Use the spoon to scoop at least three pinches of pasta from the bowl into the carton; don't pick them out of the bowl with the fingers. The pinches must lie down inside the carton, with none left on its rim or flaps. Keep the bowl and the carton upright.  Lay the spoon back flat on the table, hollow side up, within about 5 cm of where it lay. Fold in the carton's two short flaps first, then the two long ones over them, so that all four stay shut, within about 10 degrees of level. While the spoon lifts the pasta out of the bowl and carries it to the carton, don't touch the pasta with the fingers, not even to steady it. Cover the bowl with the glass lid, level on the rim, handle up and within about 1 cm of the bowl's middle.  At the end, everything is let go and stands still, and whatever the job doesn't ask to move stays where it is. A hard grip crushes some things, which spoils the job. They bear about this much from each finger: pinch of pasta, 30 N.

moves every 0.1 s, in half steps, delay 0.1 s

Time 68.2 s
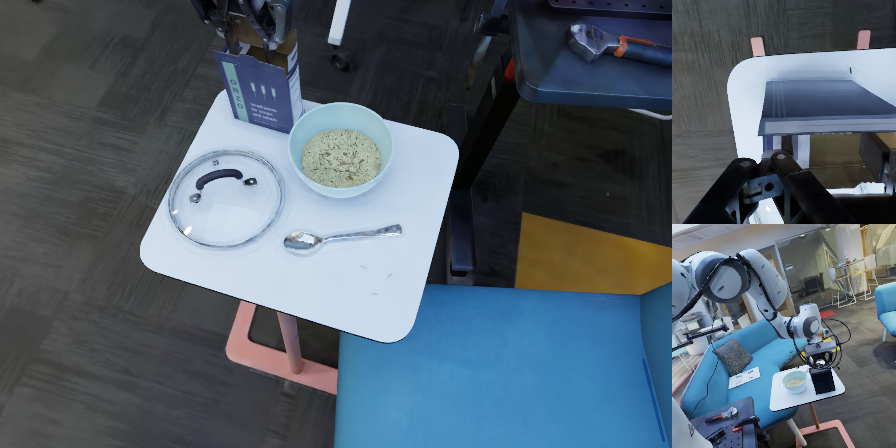C563 R468609372502600501594498466051e546470421

R494532495499498506500
R494532495499498506500
R494532495499498506500
R496508495499496506500
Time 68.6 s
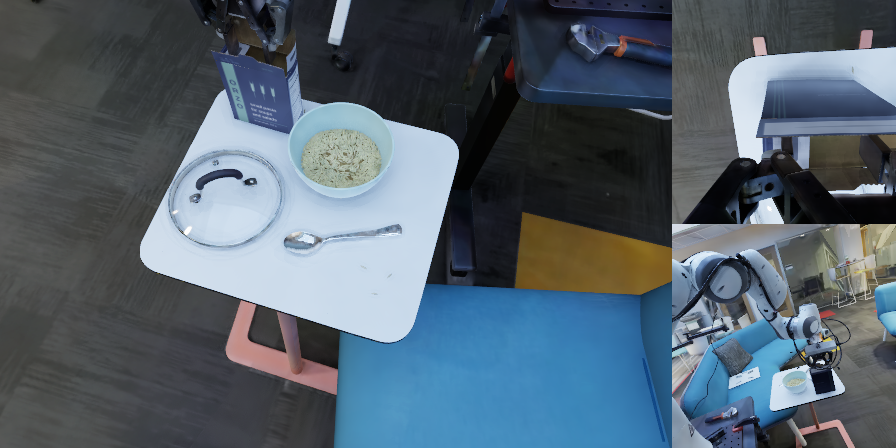C563 R468609372501600501594499466051e546470421

R496486495499496506500
R498458494498496504500
R498428494498496504500
R516416491
R536414491
R564440486
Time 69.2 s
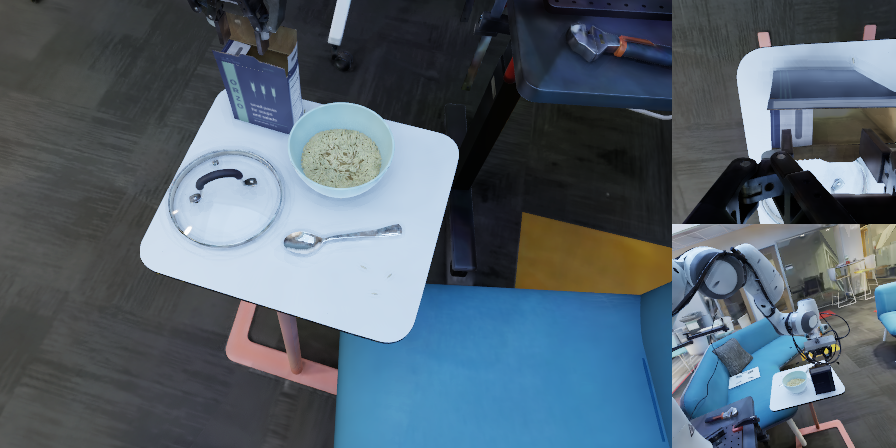C563 R467600370499600500594501466051e549466421

R585466480
R583496481
R571516483
R537530490
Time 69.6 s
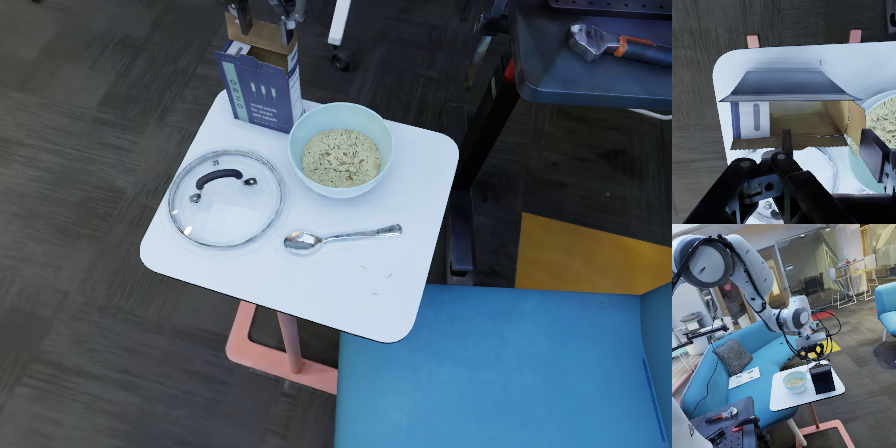C563 R477597368501600501594499467051e553460421

R509538496499498506500
R481528504498498507500
R462522506498498507500
R451518504498498507500
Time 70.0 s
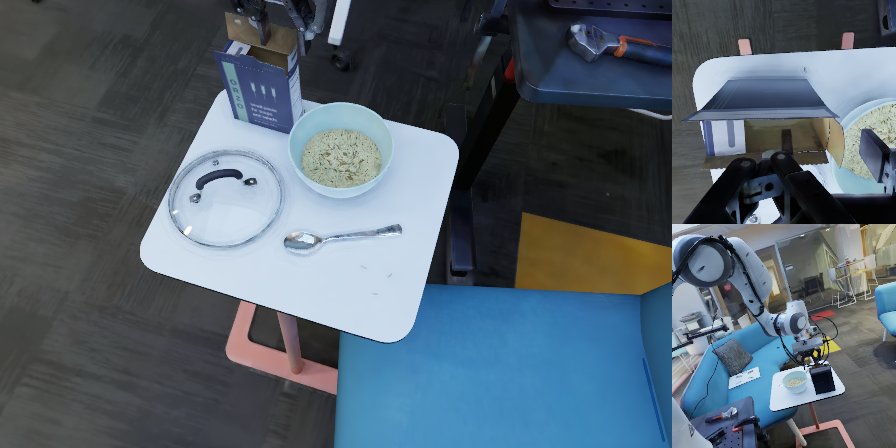C563 R481601369502600501594498466051e552460421

R444518501498496507500
R446524500498494507500
R448530501499494506500
R454538499499492506500
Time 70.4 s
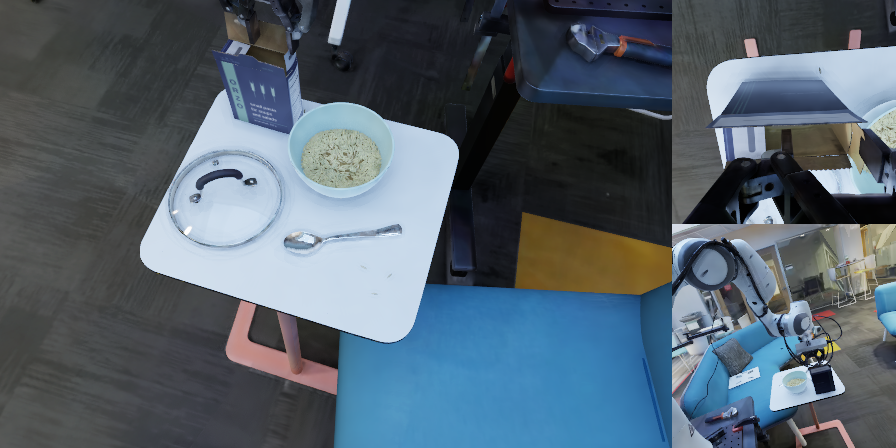C563 R476603371501600501593499464051e551462421

R460542497498492504500
R466546495498492504500
R470548492499492506500
R471544491499492506500
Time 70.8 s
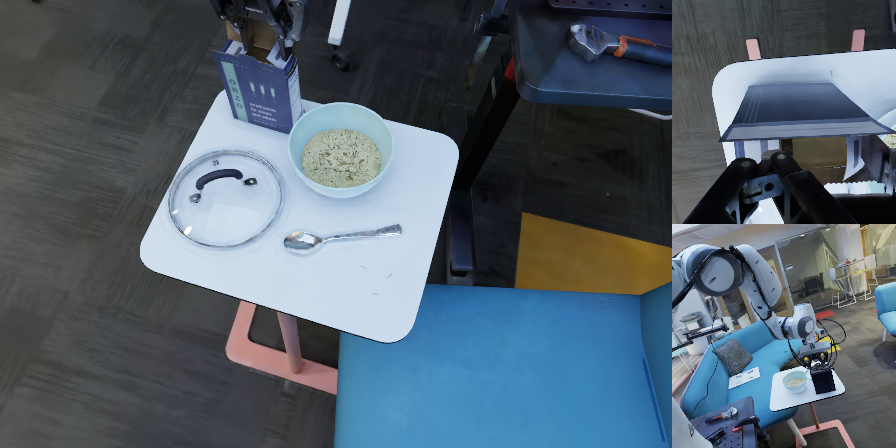C563 R474607372502600501593498464051e548466421

R473538487499492506500
R475528489499492506500
R475528493499494506500
R476516495499494506500
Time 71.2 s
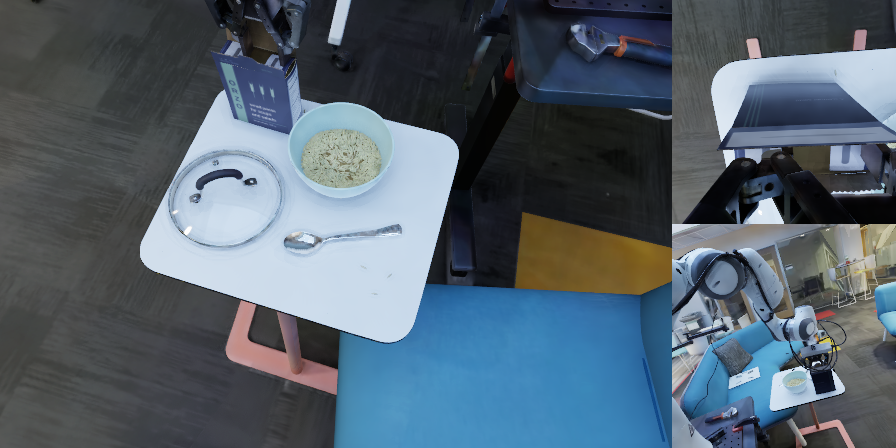C563 R473609371502600501594499465051e547468421

R475504496499494506500
R473472497499494506500
R473442497499494506500
R476414500498494504500
R482394503500492503500
R492416503498538501508e537450493
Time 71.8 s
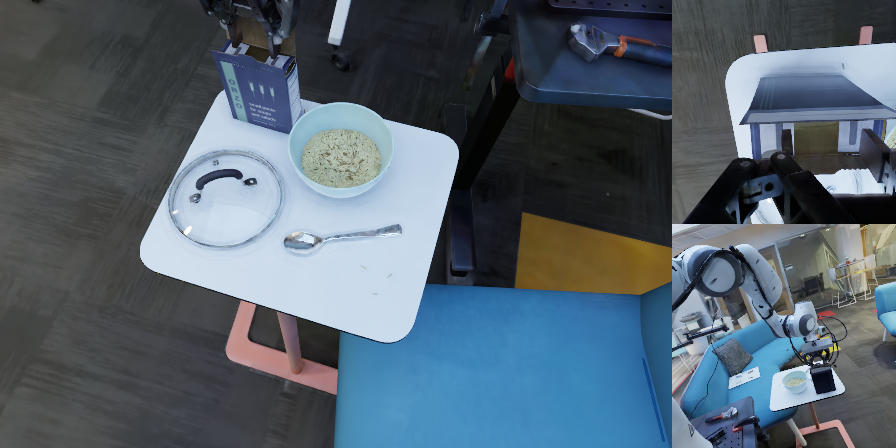C563 R470603371499600500594501465051e549466421

R500446503500584500508
R508476501500618500513
R510494500502634499507
R509498499503642500512
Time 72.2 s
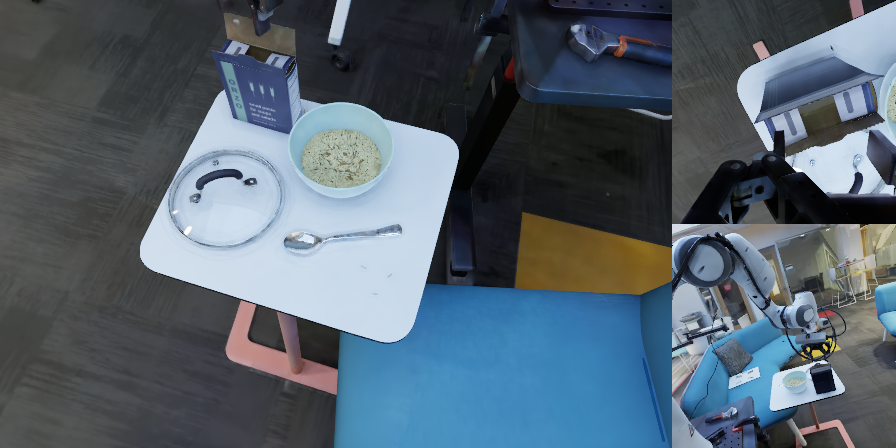C563 R468595372500600500571500429063e553460419

R504496499501646502507
R500494500501646504513
R500492500501648504508
R500510500502602506506
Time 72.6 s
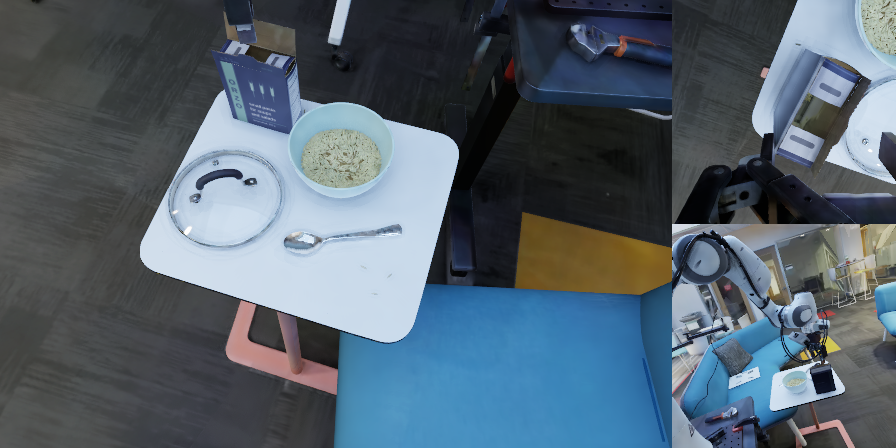C563 R469595372502600500502500400078e554459412

R500528500501558504500
R500540500501526504500
R498546501498512504500
R496548501498504504500
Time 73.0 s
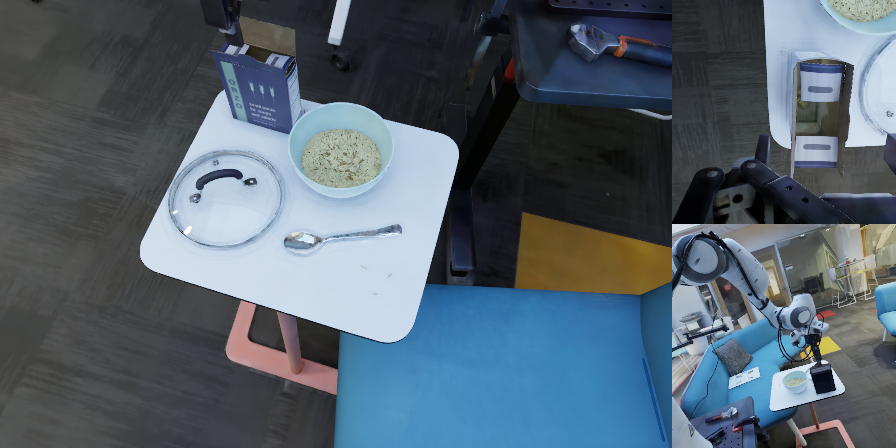C563 R470597372501600501469502405081e555459409

R494538499
R495534496
R492530493
R492530493
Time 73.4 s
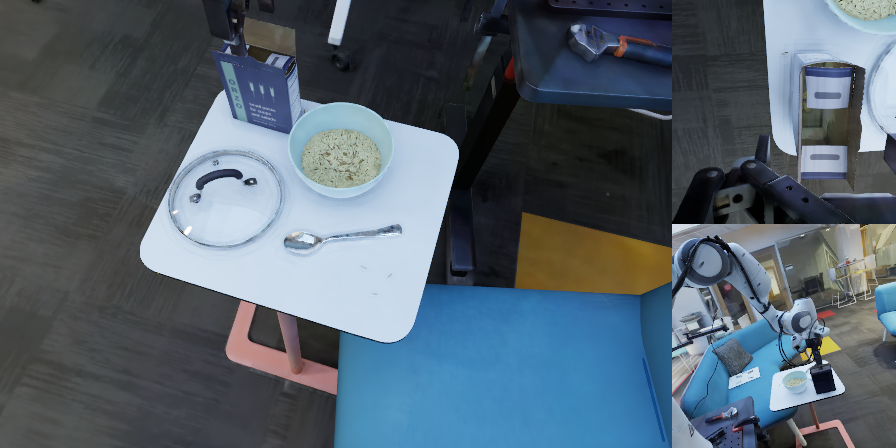C563 R470601372502600501467501406081e554461408

R491530494
R491532494
R488528494
R488524494
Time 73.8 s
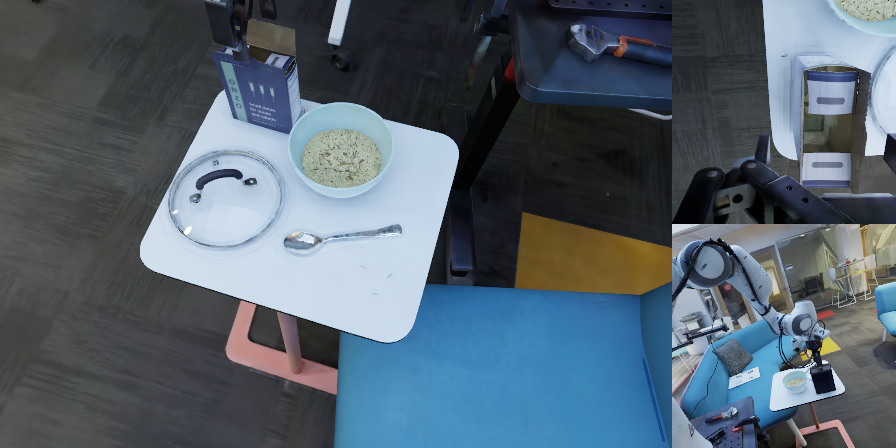C563 R471604373502600501467501406081e553462408

R487518492
R487514492
R485512493
R485512493
R485512493
R485512493
R485512493
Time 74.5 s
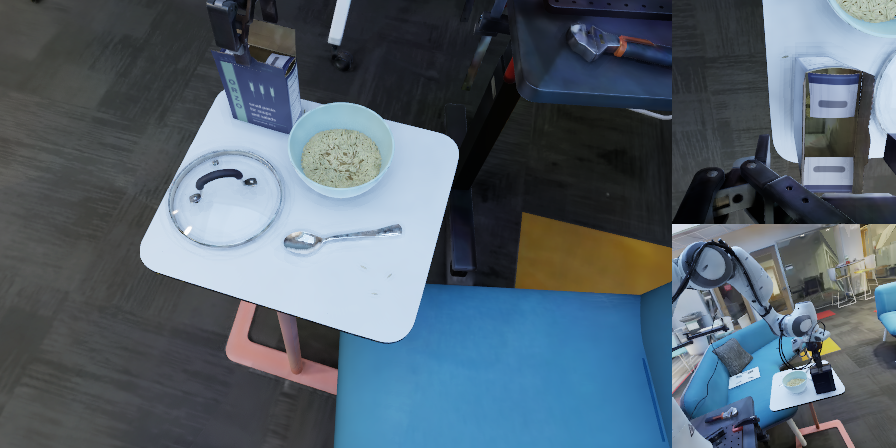C563 R471605372502600501467501406081e552463408

R488512494
R490510497
R493506498
R496502501
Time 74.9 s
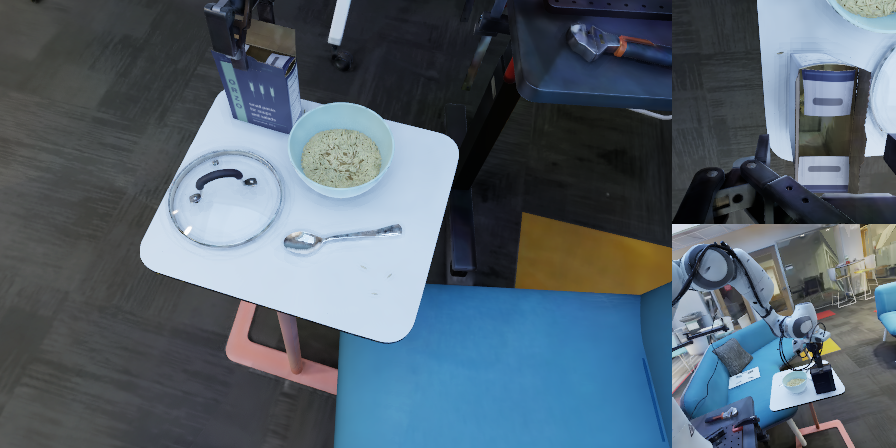C563 R469607371500600500467500406081e552464408

hold
R500496503
R500496503
hold
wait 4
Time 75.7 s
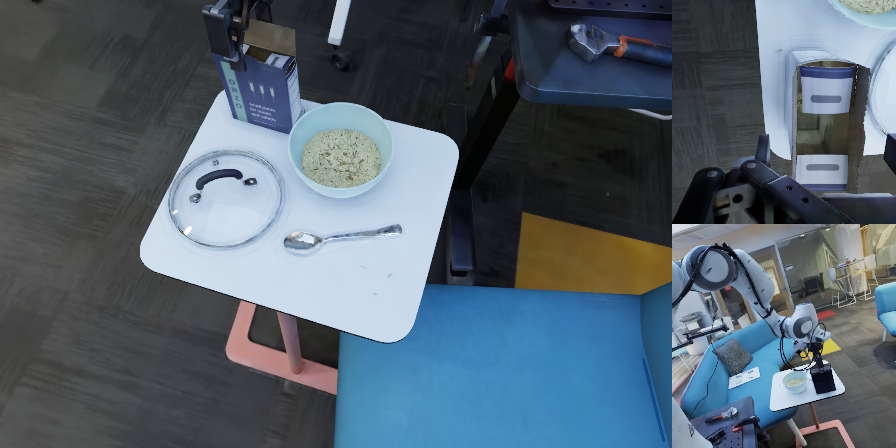C563 R469607371500600500467500405081e551465407

hold
hold
hold
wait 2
R503498500500500500460
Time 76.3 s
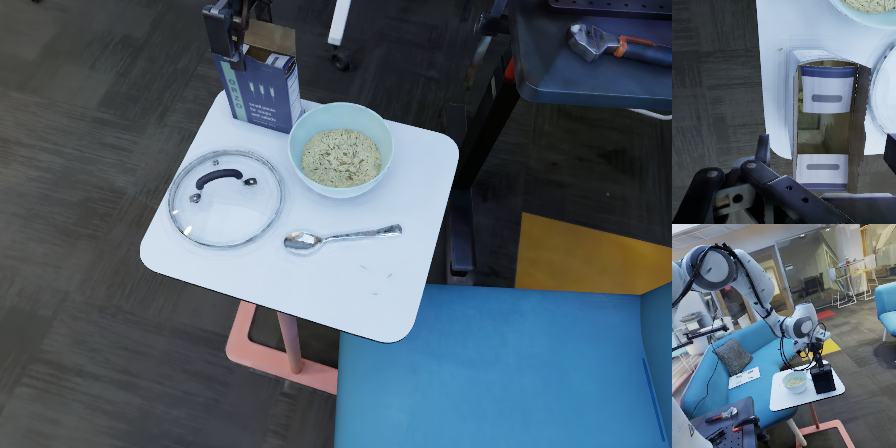C563 R469607372500600500468500405081e551465407

R503498500500500500460
R503498500500500500460
R503498500500500500464
R503498500500500500474
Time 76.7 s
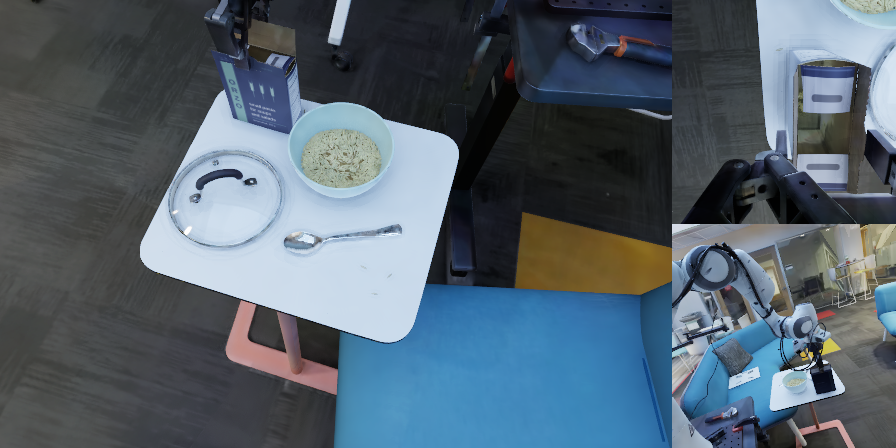C563 R469607372500600500468500405053e551465407

R503498500500500500484
R503498500500500500494
hold
hold
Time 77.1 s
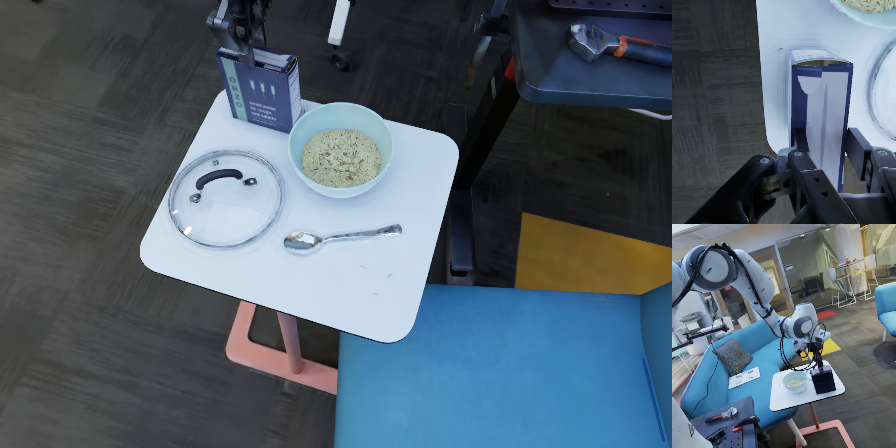C563 R469607372500600500468500405032e551465407

hold
hold
hold
hold
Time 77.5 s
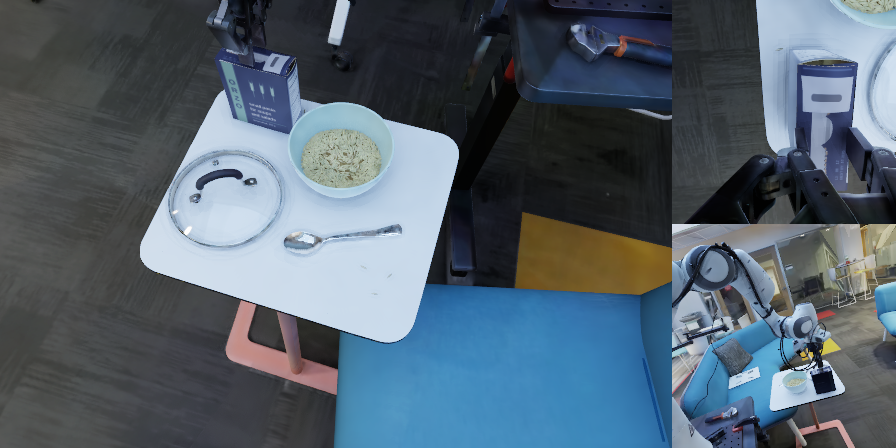C563 R469607372500600500468500405032e551465407

hold
R503496500500500500512
R503494500500500500512
R503470500500500500511
R503448500
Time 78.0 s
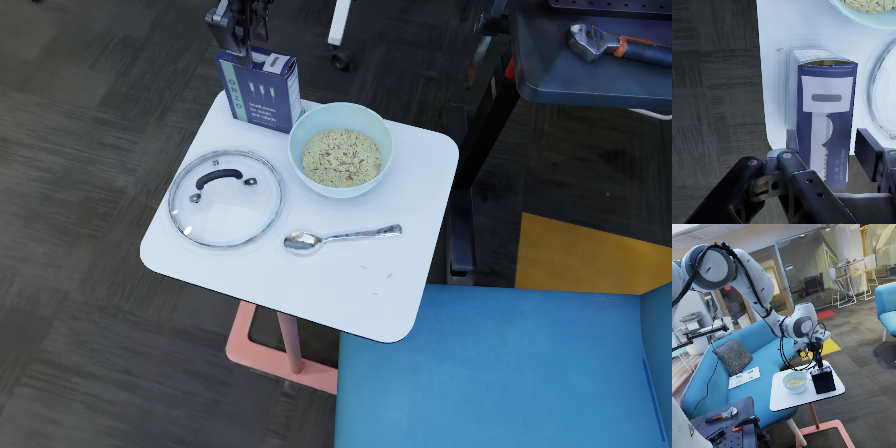C563 R469606372499600501468500405044e552464407

R502438496500514497491
R504434492500528497490
R507450490499540496481
R509466486498546494489
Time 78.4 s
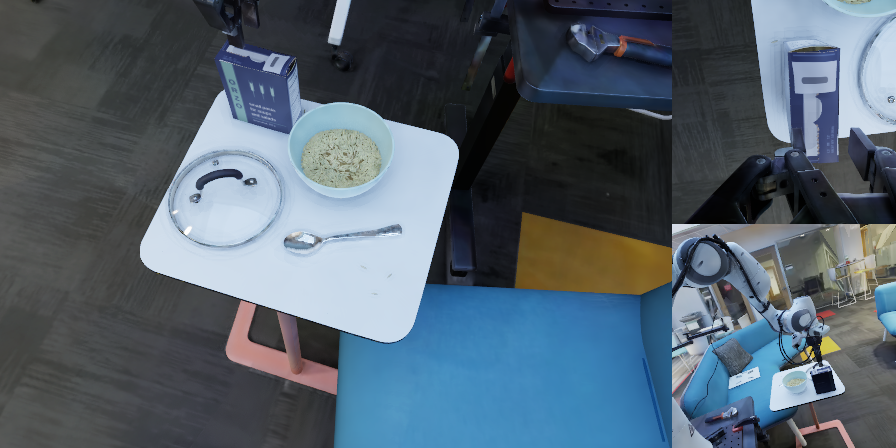C563 R467598371497600501460500408034e555460408

R512488489498550494480
R511502492500552493488
R510510493500554493478
R508512494498554494488
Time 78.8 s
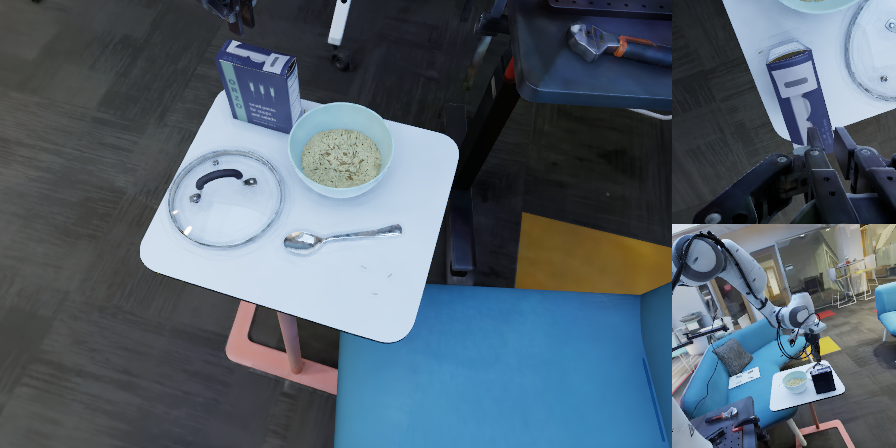C563 R467595370497600501439499421013e557458406

R505510494498538494489
R504508495499522496500
R504508495499510496500
R504508495498506494500
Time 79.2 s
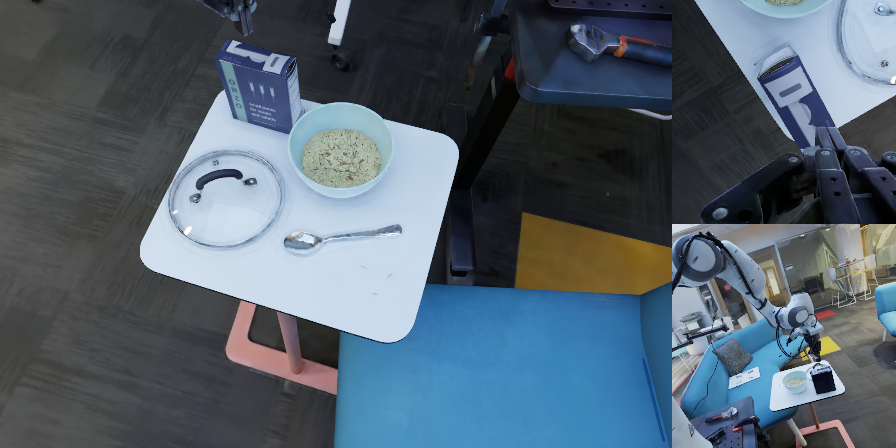C563 R468595370498600501426499433000e557459404

R504508495498504494500
R504508495498502494500
R504508495498502494500
R504508495498502494500
R504508495498502494500
R504508495498502494500
R504508495498502494500
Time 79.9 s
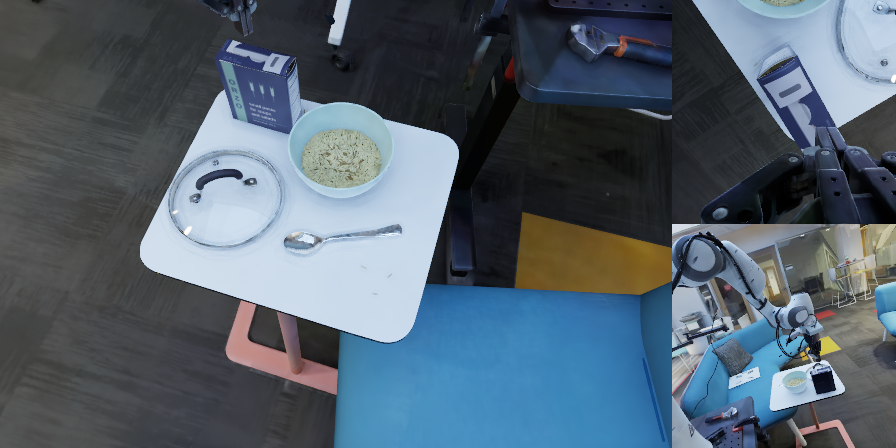C563 R468595370498600501425499434000e557459404

R502508496
R498506497
R495504496
R493504498
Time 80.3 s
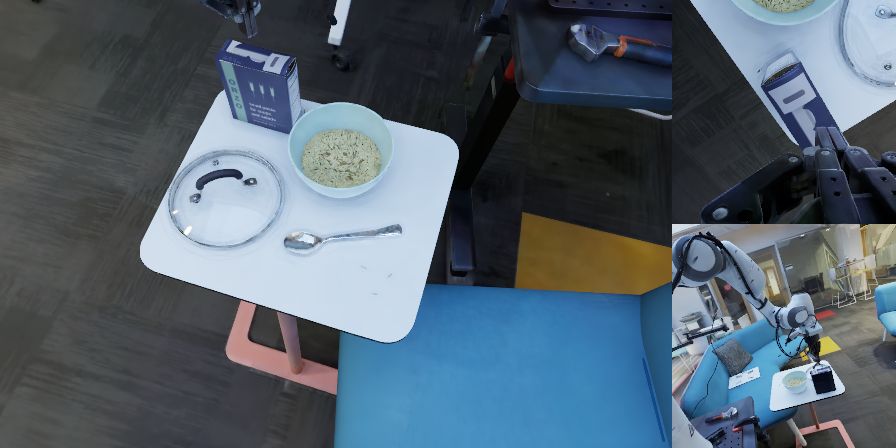C563 R469596369500600501424500435000e557459404

R493504498
R492504499
R492504499
R492504499
R492504496
R492504496
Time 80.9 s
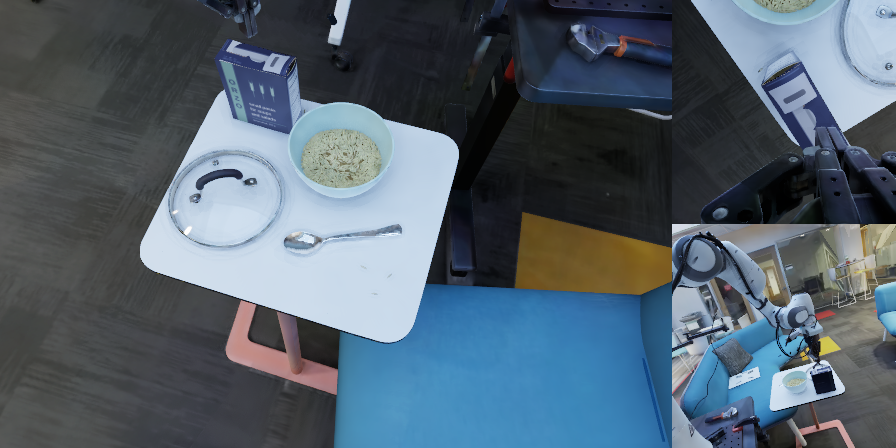C563 R469596369500600500424500435000e557459404

R493504498
R496502498
R496502498
R496502498
R496502498
R489506481500484500514
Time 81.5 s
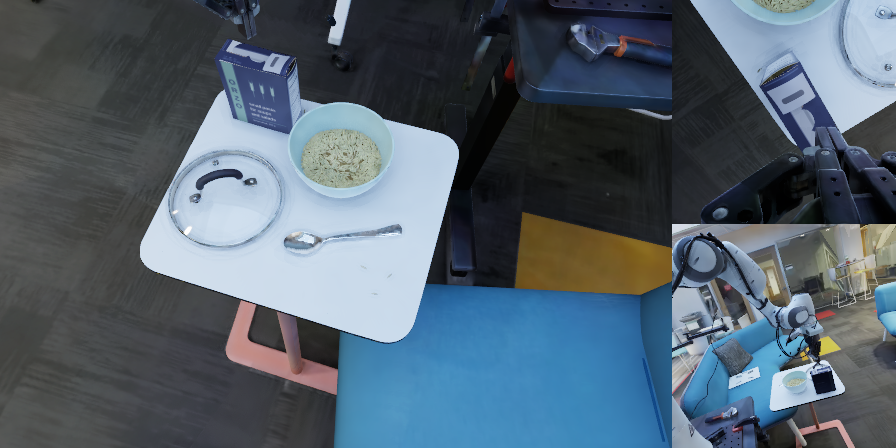C563 R469596369500600500424500435000e557459404

R484512465500468500500
R479516448500458500505
R478520439500452500500
R475522439501450502500
